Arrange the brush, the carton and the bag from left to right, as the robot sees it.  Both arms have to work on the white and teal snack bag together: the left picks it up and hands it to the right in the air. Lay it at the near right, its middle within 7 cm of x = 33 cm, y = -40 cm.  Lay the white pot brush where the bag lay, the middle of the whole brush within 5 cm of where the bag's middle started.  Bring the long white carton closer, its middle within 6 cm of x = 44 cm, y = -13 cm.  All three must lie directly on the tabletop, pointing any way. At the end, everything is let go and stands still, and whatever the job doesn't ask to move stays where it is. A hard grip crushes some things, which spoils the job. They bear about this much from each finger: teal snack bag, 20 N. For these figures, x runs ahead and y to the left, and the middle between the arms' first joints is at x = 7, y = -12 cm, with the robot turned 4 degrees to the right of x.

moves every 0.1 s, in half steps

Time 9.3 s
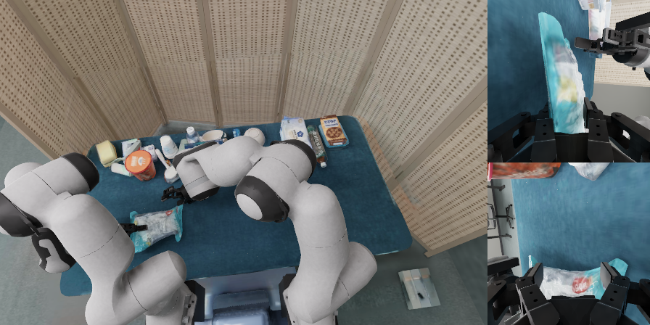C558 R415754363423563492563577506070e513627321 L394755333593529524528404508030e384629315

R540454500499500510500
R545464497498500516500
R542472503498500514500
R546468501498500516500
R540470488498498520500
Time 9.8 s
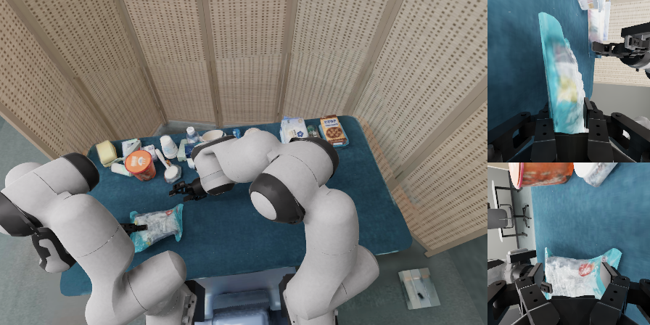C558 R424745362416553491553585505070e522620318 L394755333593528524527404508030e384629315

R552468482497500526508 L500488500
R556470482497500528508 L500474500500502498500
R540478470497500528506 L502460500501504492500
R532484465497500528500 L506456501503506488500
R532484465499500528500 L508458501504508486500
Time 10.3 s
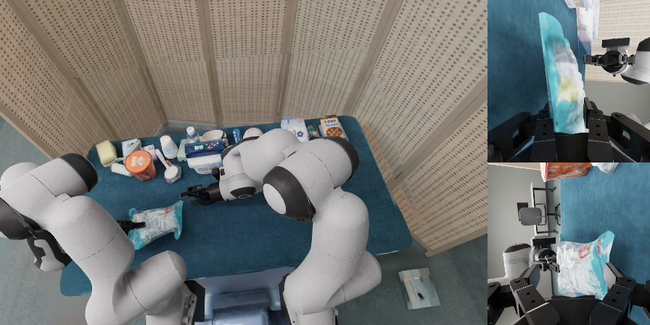C558 R434739356405530489530595503078e529617318 L395748333595522522521402506030e385627313

R534482466497500528500 L510458503504510486500
R532484469497500526500 L511456505504510484500
R525490473498500522500 L510460503504510484500
R521492478498500518500 L508470501502508486500
R511494487499500508500 L504486500501504492500
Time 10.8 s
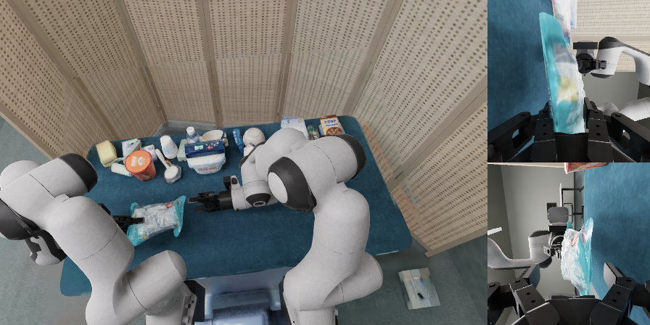C558 R441736349401510490510599501078e533619322 L397739334599509515509400502030e385628314

R509494489499498506500 L504488500501502494500
R507492489499498508500 L506486501501504494500
R512494485499498510500 L504482500503504492500
R515500488499500508500 L504486500503504494500
R513496489499500508500 L504486498501504494500
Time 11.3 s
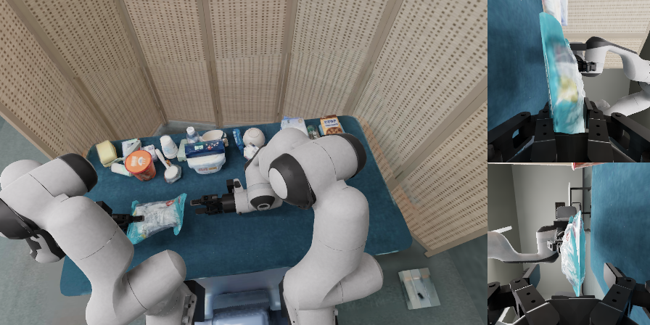C558 R442735347401504490504600500078e534620324 L399735335599503512503400501030e384628314

R509492489499498508500 L504486498501504494500
R509496489499498506500 L502488502501504494500
R507498493 L500496500
R504498496
R502498496
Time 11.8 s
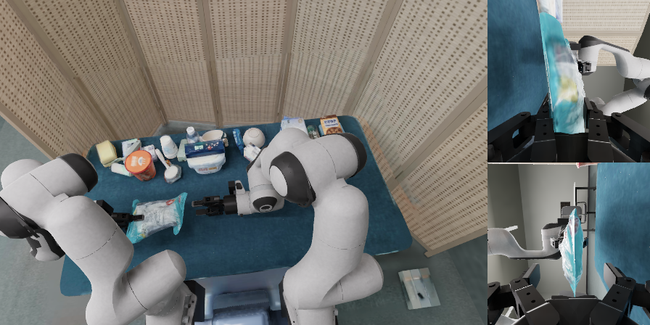C558 R444735346401500490500600500078e534621325 L399733335599500510500400500030e384629314

R502498496
R502498496
R502498496
hold
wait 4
R470498499500498500484
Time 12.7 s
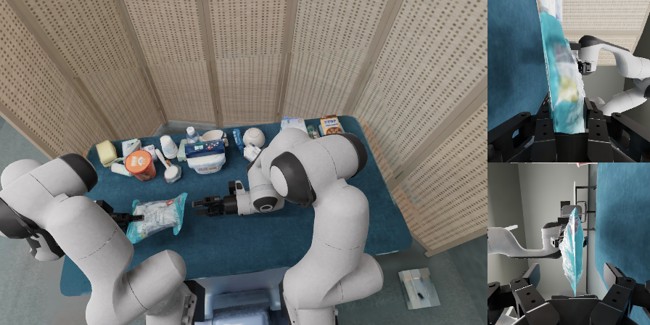C558 R443734345401500489500600500076e534621325 L399733335599500510500400500030e384629314

R440498495500498500484
R422500497498498500487
R448504498
R468504502
R472504503
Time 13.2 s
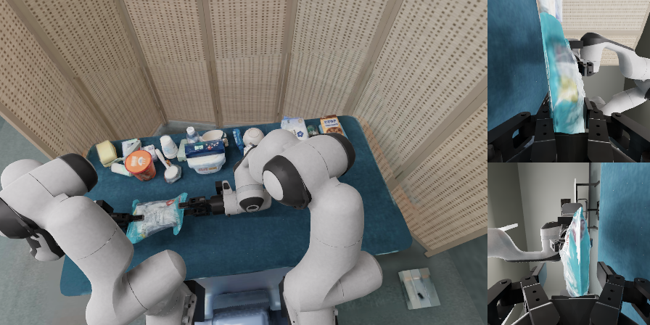C558 R431733344401500487500600499062e529623325 L399733335599500510500400500030e384629314

R460504496
R464506496
R476504499
R484504502
R482504500
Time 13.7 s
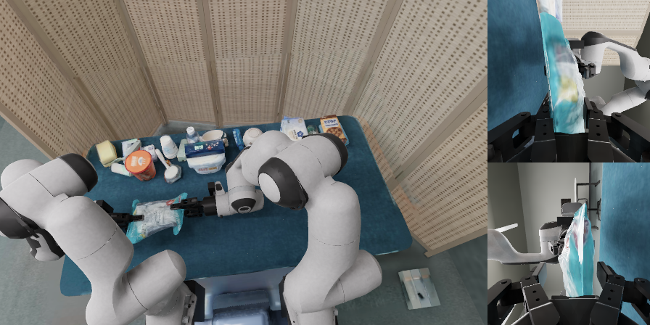C558 R424733343401500487500600499062e527624326 L399733335599500510500400500030e384629314

R482504500
R482504500
R482504500
R488506499
R494506499500500500468
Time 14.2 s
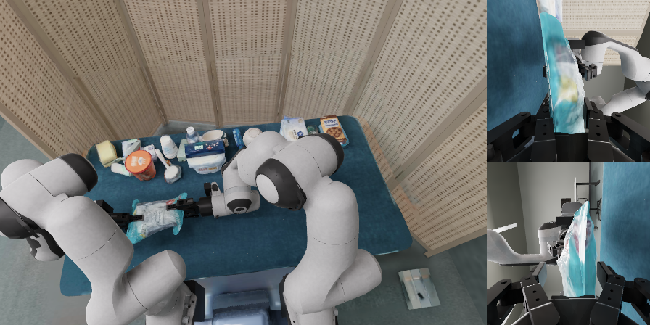C558 R421734343401500487500600499060e525624326 L399733335599500510500400500030e384629314

R498504502502500500468
R498504504502500500472
R498504502500500500481
R498504500500500500490
hold
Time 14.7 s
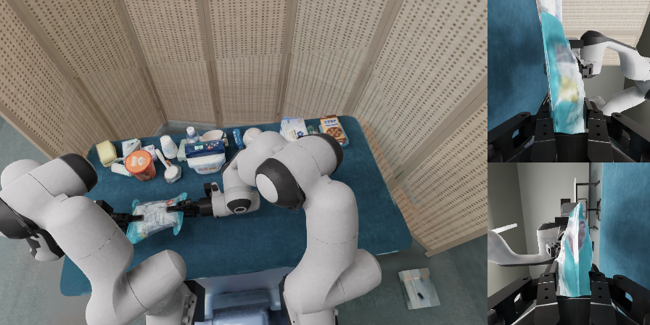C558 R421734343401500487500600499031e525625326 L399733335599500510500400500030e384629314

hold
hold
hold
R500498500 L502500500500500500540
L502500500500500500540
R530500503 L502500500500500500540
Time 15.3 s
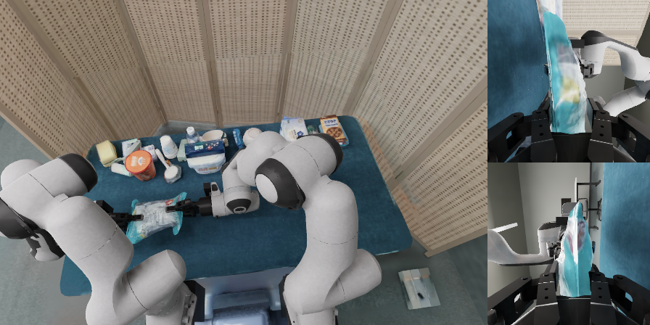C558 R421734343401500487500600500031e526625326 L399733335599500510500400500045e384629314

R562502507 L500500500500500500539
R574500508 L500500500500500500531
R572498506 L498498502500500500522
R564502501500500498500 L498498502500500500514
R564502503 L498498500500500500506
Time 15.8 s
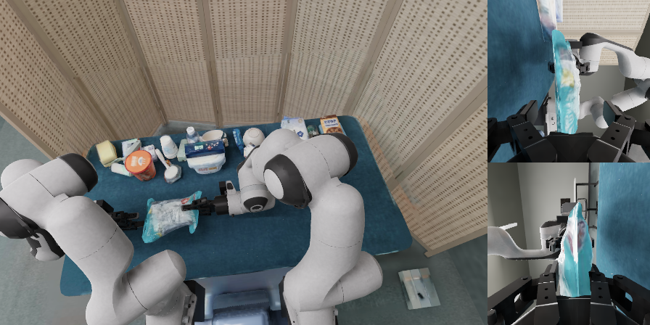C558 R437735345401500487500600500031e531622325 L399733335599500510500400500080e385628314

R572502506500500496500 L504494519499500506500
R572504502501500494500 L508488537496500514500
R576506500501500494500 L511486549494500519500
R576506500501500494500 L511486544494498517500
R574508502501500494500 L508492537494498513500
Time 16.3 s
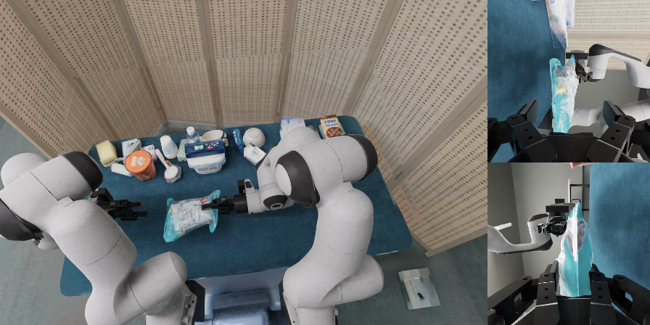C558 R453736346401505487505600501031e538619323 L401731344599511510511401503080e391622311

R574510500501502494500 L508492535496498514500
R549504497 L507494527497500510500
R551504498500500496500 L507494525497500512500
R558508500501498494500 L505496527496498514500
R578510501499500492500 L508492537494498515500
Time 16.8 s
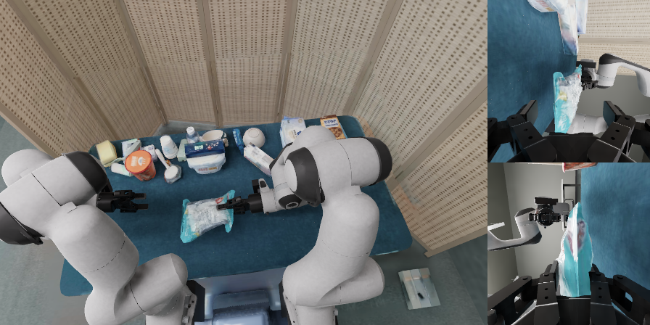C558 R468738346401510487510600501031e543617322 L402729351597523511522403507080e396618308

R558504500 L509490525497500510500
R551504498500500496500 L506498521497500510500
R555508498501500492500 L503498525494498513500
R576510500501502492500 L508490535494500515500
R557504498 L509490525497500510500
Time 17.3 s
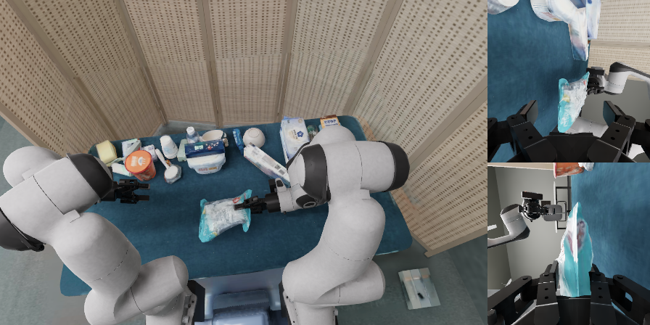C558 R486740347402515489515599501031e549615320 L404726360593535509534406511080e402613304

R549504497500500496500 L506498521497498510500
R555510498501498492500 L502500522496498514500
R576510500501500492500 L508490533496498516500
R556502502 L508492523497500510500
R551504498498500496500 L504498517497498510500
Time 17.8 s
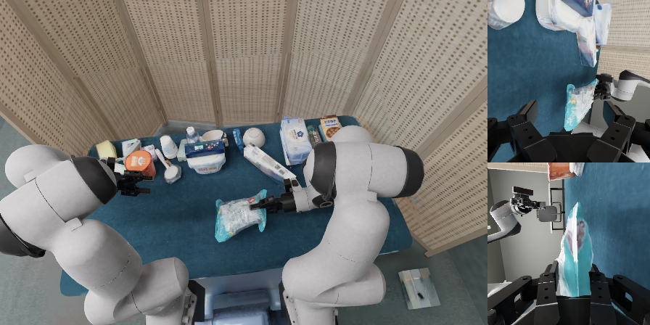C558 R499742347402519489519598502031e554615319 L405724365590543509542410514080e406611301

R555510498501498494500 L502500520494498513500
R576512500501502492500 L507492529494498517500
R554504500 L506492519495500511500
R547506495500500496500 L500500514497498510500
R553508498501498494500 L500504518495498511500
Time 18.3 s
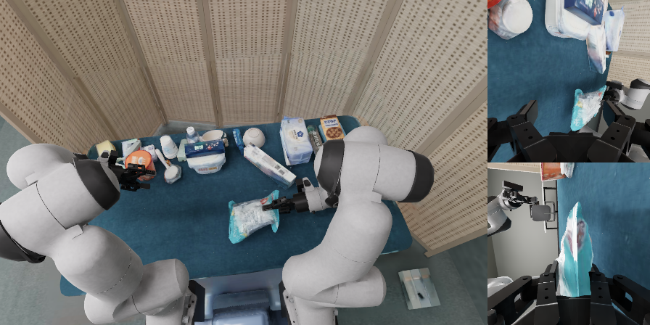C558 R514744347404525489525597503031e559615318 L405724371584554510551416519080e409609298

R578510503501500492500 L505500529494498515500
R556504500 L508498519497500512500
R547506497498500498500 L502504514497498512500
R553512498499498494500 L500508514495498511500
R576512500501500492500 L505504525494500515500
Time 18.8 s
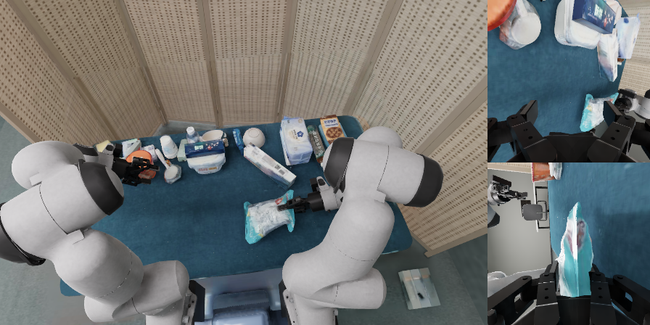C558 R529746348405531489530595504031e563616318 L407724377577563509560423523080e411608296

R556504500 L506502519497500512500
R547506497498500498500 L500506516497498512500
R553514498499500494500 L498510516494496513500
R572516502501502492500 L504512523494496517500
R574514500501502494500 L507514527494496519500
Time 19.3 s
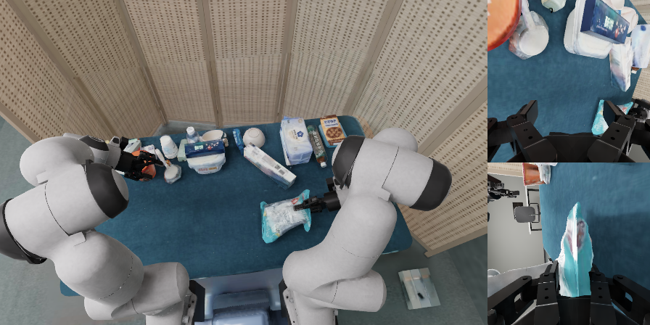C558 R545749349407536491535593504031e568617319 L408726382568573508568433528080e414607296

R567520497501500494500 L503518525494494521500
R538516500 L500512514494496513500
R530518499501500494500 L505512513494496513500
R530522499501498492500 L498518516494496519500
R526520501501500494540 L501522524493494525500
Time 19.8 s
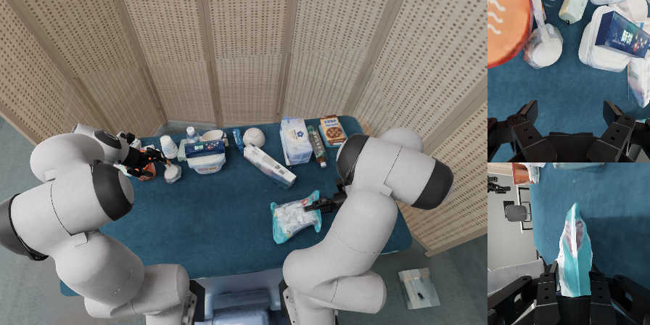C558 R555753349409541490541591505032e571620321 L408730387555583506577446535080e416607297

R514512498500500498540 L508522523491492523500
R503506494500500500540 L502522518491490523500
R500500498500500500540 L498522518491490523500
R528506501502502486534 L502520520493492523500
R556512504503502472525 L502520520493492523500
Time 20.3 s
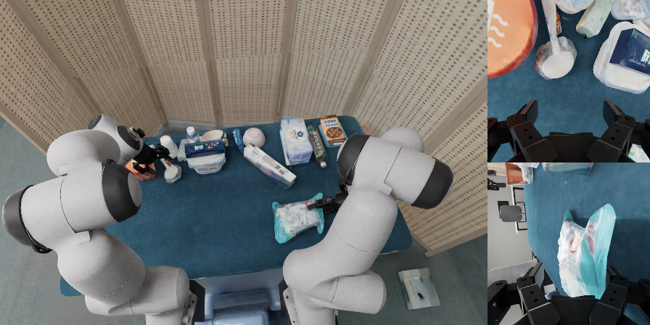C558 R560755350412547491547588505073e571620321 L409735392537593504582465545080e419608299

R574508504504500468516 L500518518494490521500
R568502502501500472507 L500516518494488521500
R542506501500500484500 L499510510496492514500
R532494504502496484500 L499512510496492514500
R537486508504494480500 L497514512494490515500
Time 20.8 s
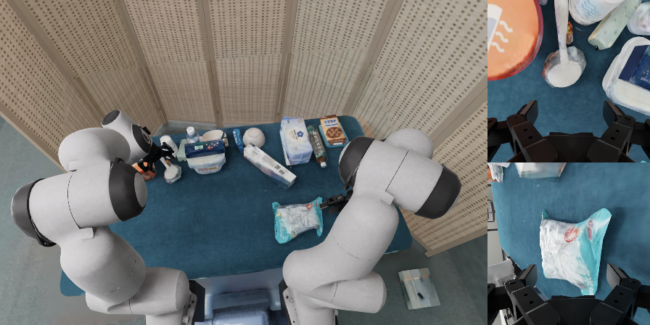C558 R574755352424564491564577509085e569615314 L409738395523597503581479554080e421609301

R538464520507490473500 L500516518494488521500
R522450519509488477500 L504516521496486522500
R502448516509486477500 L498512516496486520500
R494452515506486481500 L497510510496488514500
R493460511506488485500 L497508510499490512500
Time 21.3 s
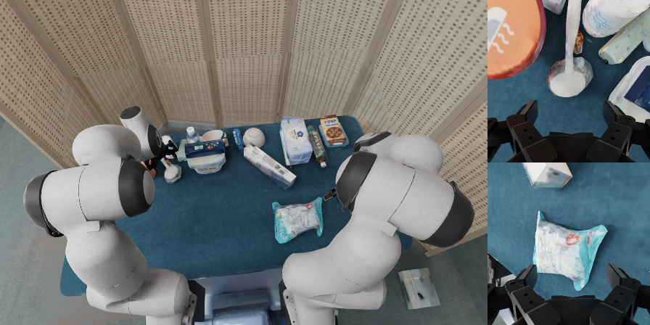C558 R577742358439579489575562523085e563607300 L409741399508600501576494565080e423610305

R497480506503494492500 L497506508499494506500
R500488502503496494500 L500506504499496506500
R502486502503494492500 L497504506499494506500
R499476508503494490500 L499504506499494506500
R496480504501496492500 L501506506499496506500
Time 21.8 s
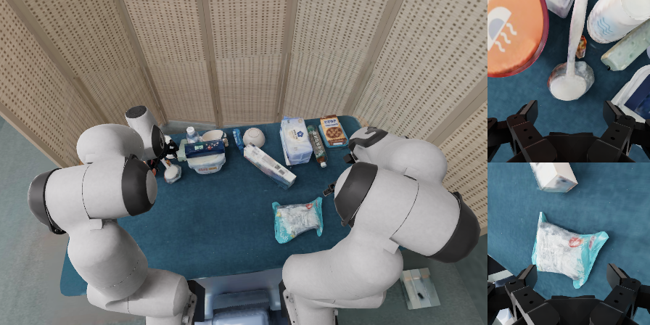C558 R576737360445583488578556529085e561605293 L409742400503600500573498569080e424610306

R498490500501496494500 L498504504
R502492502 L498502504500498504500
R500488504502498496500 L500502504500496504500
R500486504503496494500 L499504506
R500490502502496496500 L502504504500498504500
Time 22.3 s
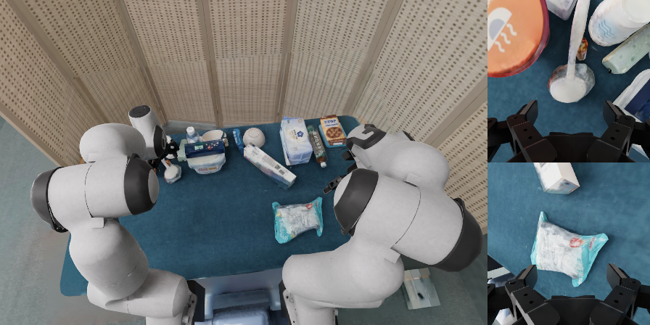C558 R576734361449585488579552533085e560604289 L410743401500600500571500570080e425611306

L498502502
R502504496
R502504496
R502504498
hold
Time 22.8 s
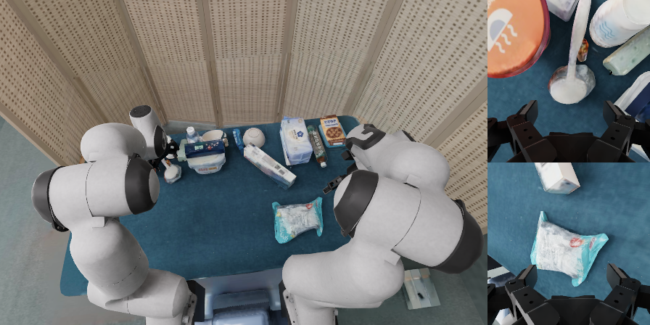C558 R576734361449585488579552533085e559604289 L409743401499600500571500571080e425611307

hold
hold
hold
R483496512501496494487 L500530498
R463492526503492490487 L500560496
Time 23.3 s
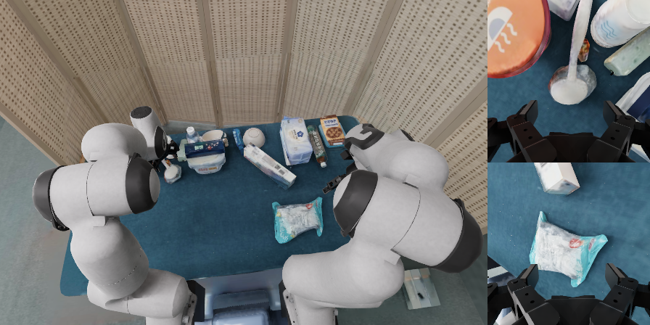C558 R574733363451586488579550535077e559604289 L409746400499600500571501571080e425612308

R465492522503494490490 L500556498
R470492517503496492500 L502544502
R478492516505494491500 L502534502498500498500
R461490528505490489500 L500546500
R454494529506490487500 L500548504
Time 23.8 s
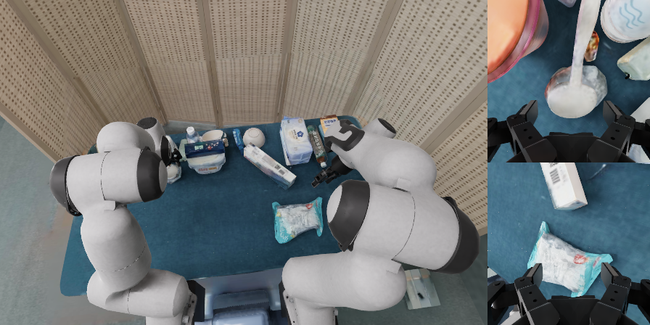C558 R566731369459590488580542542071e556603286 L409758399499600499571502571080e426616316

R465502524503492488500 L501532506
R472504521505492489500 L502524502
R470506521505490489500 L500518502500500498460
R470510521506492487500 L500510504500500498460
R472514519504492486500 L500500504500500498460
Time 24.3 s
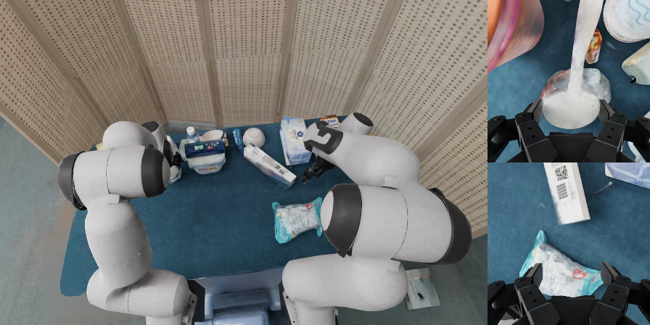C558 R557733375469595490580532551071e554603287 L409763400499600499571501571068e427619320

R476516519506492487500 L502498502500500498460
R478516518505492489500 L502502498500500498460
R480516516505490489500 L502502500500500498460
R482516514503490488500 L510480485500500500460
R482516516506492487500 L517460470
